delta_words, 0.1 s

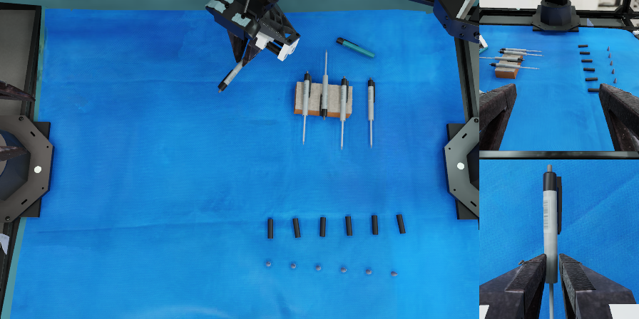R 11 707 364, -29 86 -41, -80 2 60, 9. L -266 480 163, 100 6 -2, -2 -4 -100, 63. Camera 769, 1 97 24, 100 -1 0

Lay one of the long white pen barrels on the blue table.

R left 60 up 3 near 25 cw 16 tipleft 1 close 9 L right 0
